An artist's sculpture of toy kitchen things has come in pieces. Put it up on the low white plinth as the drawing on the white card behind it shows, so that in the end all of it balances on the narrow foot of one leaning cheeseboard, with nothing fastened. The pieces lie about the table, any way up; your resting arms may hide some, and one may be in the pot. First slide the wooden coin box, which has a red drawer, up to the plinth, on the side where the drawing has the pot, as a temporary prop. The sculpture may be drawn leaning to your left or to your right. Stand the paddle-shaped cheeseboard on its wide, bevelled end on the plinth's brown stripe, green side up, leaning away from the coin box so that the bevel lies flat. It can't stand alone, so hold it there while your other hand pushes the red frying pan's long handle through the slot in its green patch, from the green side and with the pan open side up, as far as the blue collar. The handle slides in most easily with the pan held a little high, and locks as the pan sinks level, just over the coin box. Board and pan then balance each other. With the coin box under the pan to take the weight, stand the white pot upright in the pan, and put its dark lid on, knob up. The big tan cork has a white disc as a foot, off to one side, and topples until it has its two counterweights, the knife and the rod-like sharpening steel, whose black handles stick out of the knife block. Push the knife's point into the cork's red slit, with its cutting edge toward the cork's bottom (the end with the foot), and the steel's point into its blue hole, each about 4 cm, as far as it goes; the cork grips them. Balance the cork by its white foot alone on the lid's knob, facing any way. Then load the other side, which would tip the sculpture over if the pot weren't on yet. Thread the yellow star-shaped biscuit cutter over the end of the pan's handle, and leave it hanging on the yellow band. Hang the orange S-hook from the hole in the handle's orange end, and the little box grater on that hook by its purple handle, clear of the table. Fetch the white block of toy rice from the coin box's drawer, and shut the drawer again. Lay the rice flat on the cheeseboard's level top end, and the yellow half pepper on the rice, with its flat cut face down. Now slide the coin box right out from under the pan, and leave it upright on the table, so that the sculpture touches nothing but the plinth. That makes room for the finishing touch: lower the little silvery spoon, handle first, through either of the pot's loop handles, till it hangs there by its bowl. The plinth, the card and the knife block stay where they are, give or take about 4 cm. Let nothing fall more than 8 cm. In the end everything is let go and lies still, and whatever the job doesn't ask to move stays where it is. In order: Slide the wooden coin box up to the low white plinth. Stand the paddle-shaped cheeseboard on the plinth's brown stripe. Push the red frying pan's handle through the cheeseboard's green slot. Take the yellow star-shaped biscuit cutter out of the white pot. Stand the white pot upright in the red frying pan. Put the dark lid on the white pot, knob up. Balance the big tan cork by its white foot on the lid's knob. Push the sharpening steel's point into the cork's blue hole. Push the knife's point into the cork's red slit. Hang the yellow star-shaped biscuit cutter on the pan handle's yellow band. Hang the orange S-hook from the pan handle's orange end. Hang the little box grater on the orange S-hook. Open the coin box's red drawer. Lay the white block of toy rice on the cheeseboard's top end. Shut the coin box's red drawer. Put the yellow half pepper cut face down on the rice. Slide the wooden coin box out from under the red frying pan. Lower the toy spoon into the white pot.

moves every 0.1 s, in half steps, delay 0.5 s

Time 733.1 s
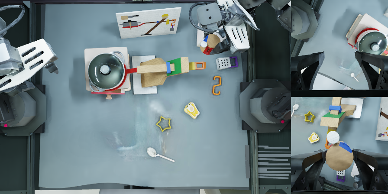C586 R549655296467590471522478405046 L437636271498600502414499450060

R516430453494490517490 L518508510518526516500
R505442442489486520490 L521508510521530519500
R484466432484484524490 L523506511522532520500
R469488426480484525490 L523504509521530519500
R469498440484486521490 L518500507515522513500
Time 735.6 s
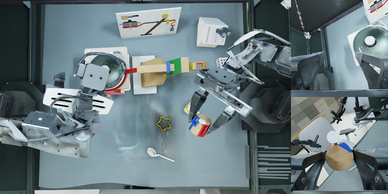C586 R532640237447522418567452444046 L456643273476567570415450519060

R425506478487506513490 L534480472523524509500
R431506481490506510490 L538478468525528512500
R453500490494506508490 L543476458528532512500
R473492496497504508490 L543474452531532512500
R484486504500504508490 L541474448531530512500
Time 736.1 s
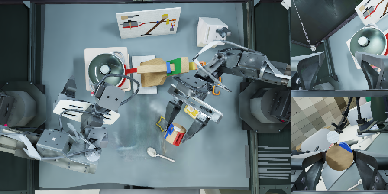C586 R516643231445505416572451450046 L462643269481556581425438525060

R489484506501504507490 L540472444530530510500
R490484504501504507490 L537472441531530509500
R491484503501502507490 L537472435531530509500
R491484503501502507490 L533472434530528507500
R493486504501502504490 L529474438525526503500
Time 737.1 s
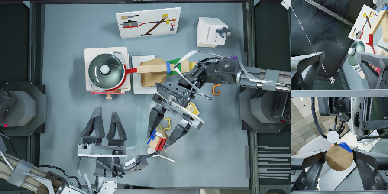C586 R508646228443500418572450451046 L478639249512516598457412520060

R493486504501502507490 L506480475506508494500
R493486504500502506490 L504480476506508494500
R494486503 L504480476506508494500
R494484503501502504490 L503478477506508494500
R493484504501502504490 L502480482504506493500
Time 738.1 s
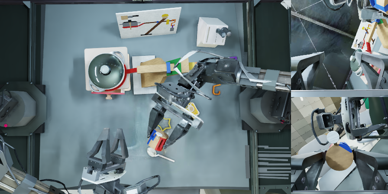C586 R508646228443500418572450451046 L481638238525502597464407512060

R493484504501502507490 L500482494499502493500
R493484504501502507490 L499482493499502493500
R493484504501502507490 L497482494499502493500
R493484504501502507490 L499482493499502490500
R493484504501502507490 L499482493499502490500
R493484504501502507490 L497482494500502492500
R493484504501502507490 L497482494499502493500
R493484504501502507490 L499482496499502493500
R494484503501502507490 L505480465510512496500
R494486503 L509478435521520499500
R494488503 L508480436518518499500
R494486503 L509480429520520497500
R496488501 L513480425523522497500
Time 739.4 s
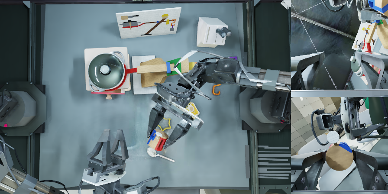C586 R508646228443500418572451451046 L482638238525502597465407511060

R496488501 L510480445516516496500
R496488501 L527492456511516494500
R494486503 L547502468511514494500
R494488503 L561512485509510494500
R497490503 L558510502504506493500
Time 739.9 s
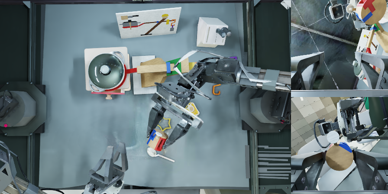C586 R507646228443500418572451451046 L485638225539487591471404499060

R497490503 L551506512501502490500
R497490503 L541500510500502492500
R499492501 L527492504499502490500
R497490500 L521488502499502490500
R497490500 L518486502497502491500
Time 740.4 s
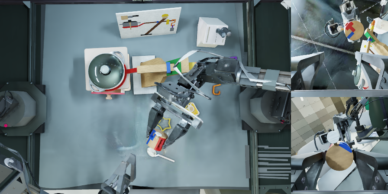C586 R507645228443499418572452451046 L494643219546481587472404494060

R497492503 L517486503497502491500
R497490503 L516486504497502491500
R499490501 L513484504499502490500
R499492501 L514484503499502490500
R497490503 L511482503496500490500
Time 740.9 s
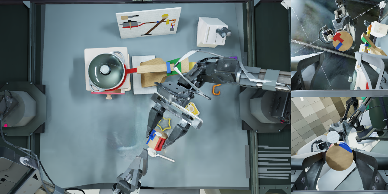C586 R507645228443499418572452450046 L501647221546479586473404492060

R497490500 L507480501496500490500
R497490503 L504478501497502491500
R497492503 L500476500497502491500
R499492501 L500476500497502491500
R497490500 L497474500497500489500
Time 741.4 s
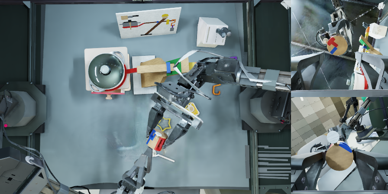C586 R507645228443499418572452450046 L504649222547479586473404491060

R499492501 L497476500499500490500
R499492501 L499474501496500490500
R497492503 L499474499496502490500
R497492503 L499476499496502490500
R499492501 L499474501496500490500
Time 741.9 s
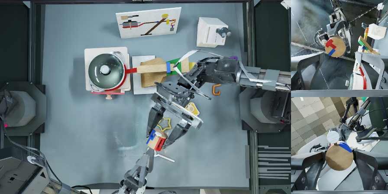C586 R507645228443499418572452450046 L504649222547479586473404492060

R499490501 L497474500496500490500
R497490500 L497474500496500490500
R497492503 L497474500496500490500
R499492501 L497474500496500490500
R499492501 L497474500496500490500
R497492503 L499474501496500490500
R499492501 L499474501496500490500
R497492503 L497478500497502491500
R499492501 L499482501497500494500
R497492503 L499484501
R499492501 L499484501
R497490500 L499486501
R499492501 L499486501
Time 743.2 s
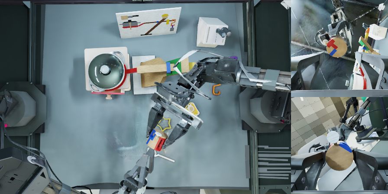C586 R507645228443499418572452450046 L504648222547479586471405492060

R499490501 L499488501
R499492501 L497488500
R497492503 L497486500
R499492501 L497488500
R499492501 L499488501
R499492501 L497490500
R499492501 L497488500
R499494501 L499488501
R499492501 L499490501
R497492503 L499488501
R499492501 L497488503
R497492503 L499488501
R499492501 L499488501
R499492501 L497490500
R499492501 L497490500
R499494501 L499488501
R500492500 L499490501
R499494501 L497488503
R499494501 L497490500
R500494500 L499490501
R500496500 L499490501
R500496500 L499490501
R500494500 L499488501
R499496501 L499490501
R499494501 L499490501
R500496500 L499490501
R500496500 L499490501
R500496500 L497484506499502496500
L498478513499500493500
L501476521497500491500
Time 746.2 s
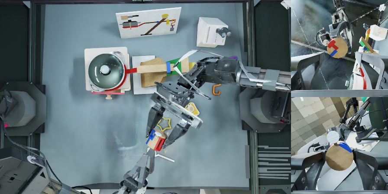C586 R507645229443499418572452450046 L504648222546479586470405493060

L505480528497500494500
L511482534
L512486533
L508490526
L506490520
L506492514
L506492517
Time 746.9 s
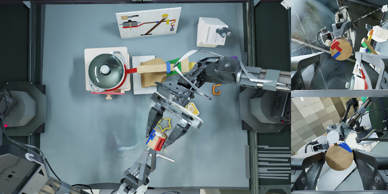C586 R507644229443499418573453450046 L506644227545478587466406494060

L504492518
L503492517
L503492514
L500494506
L499496499
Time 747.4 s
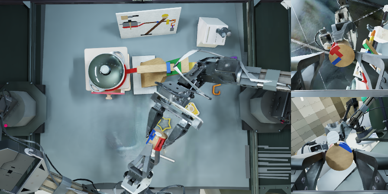C586 R507644229443499418573453450046 L508643230545478587466406494060

hold
hold
hold
hold
hold
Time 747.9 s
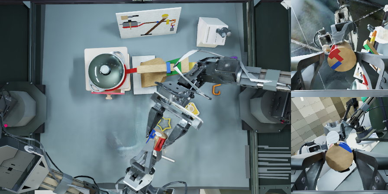C586 R507644229443499418573453450046 L509642232545478587466406494060

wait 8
L503506500
L503506503499498501500
L504510501
L507514501501498504500
L506512497
L507512496500500503500
L504510496
L503508497
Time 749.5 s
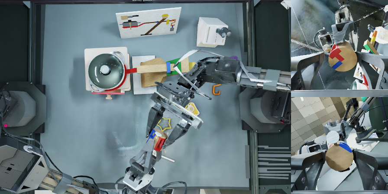C586 R507644229443499418573453450046 L509642233545479587466406495060

L503508500
L503508500
L503508497
L503508500
L503508500
L503508500
L503508500
L503508500
L503508500
L501508499
L503508497
L501506499
L503508500
L503508500500500503460
L503508497500500503460
L501504499501500501460
L501504499501500501460
L500504497501500501460
L501504499501500501460
L500504497
L500504497
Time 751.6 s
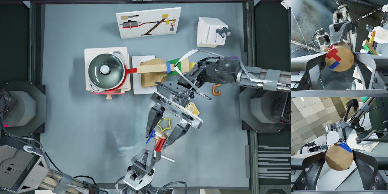C586 R507644229443498418573453450046 L509643233546480587467406495045

L501504499
hold
hold
L500504497
L501504499
L501504499
hold
L500504497
L500504497
hold
hold
hold
R500500500499500499515
R500500500499500499515
R500500500500500500513
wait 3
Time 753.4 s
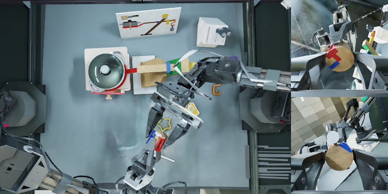C586 R507644228443498418573453450047 L509643233546480587467406496045

hold
hold
hold
hold
hold
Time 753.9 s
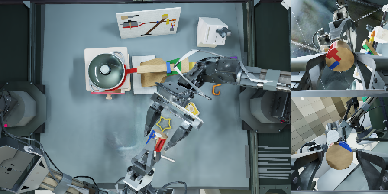C586 R507644228443499418573453450060 L509643232546479586467406495045

R504500507
R510500516
R521502533
R529500547
R538494561500504494474 L501502501499500504490
R542486571499504490474 L503504500499504510490
R542480574496508482485 L501512499494508517490
R540478575493510476500 L499514496490510524490
R532480558496510482500 L496506496491508520490
R534480557496512479500 L493506493490510521490
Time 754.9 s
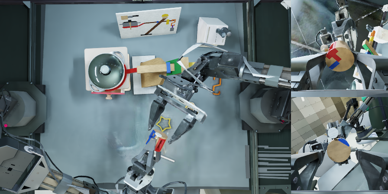C586 R511644235443499418572452450049 L509643232546480586468405495045

R538478561495514472500 L492512491487514527490
R529484553496512479500 L493506493490512521490
R532484555496514476500 L490512490489514523490
R538482558495516472500 L487518487487516527490
R528482548497514480500 L489510489489512520490
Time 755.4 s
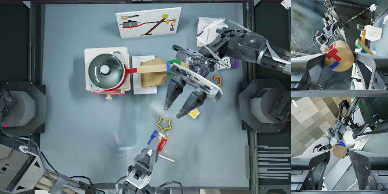C586 R519640249438504422560438449034 L510648231553491584484401500045

R528484548499516482500 L486512486489516520490
R536484551496518476500 L483520483487518527490
R545480560493522470500 L478526477486522531490
R545482563492526469500 L475528474484524532490
R546484556493526470500 L471530470484528530490
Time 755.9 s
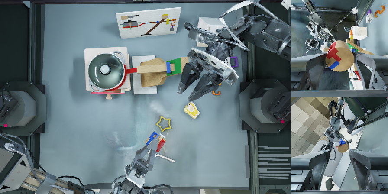C586 R527638261431514429538423448034 L509653229562509578505400508045

R546486553495528472500 L468530467484528530490
R546488550495528472500 L465528464483528528490
R546490547492528472500 L462530462483528528490
R546492544492530472500 L466526469484524521490
R546492544492530472500 L470520476487520515490
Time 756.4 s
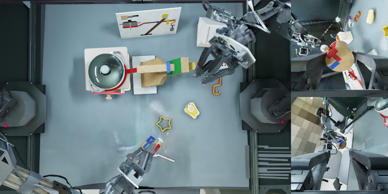C586 R537635272425526440507412453034 L505660224570533564532406513045

R546492541492532474500 L482510484493512510490
R545492537490532476500 L489506491496506504490
R529494527496522484500 L492500497
R525494526497518486500 L493498499
R525494526494520486500 L494498497
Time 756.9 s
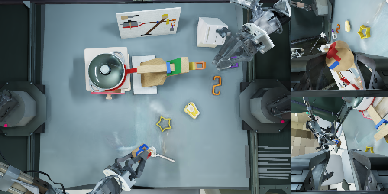C586 R548634280421539453477410463034 L499666217572550547550415514045

R527494527496522487500 L496498499
R518496521499514490500 L496498499
R515496519500512492500
R514494517499512493500
R515494519499514493500
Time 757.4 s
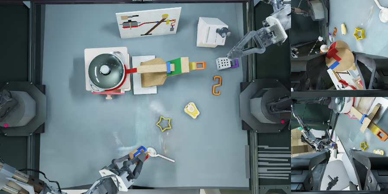C586 R555634285420547464459412476034 L498666217573552546551415514045

R517496520499514493500
R515496519499512493500
R514496517499512493500
R507494516501508496500
R504496513
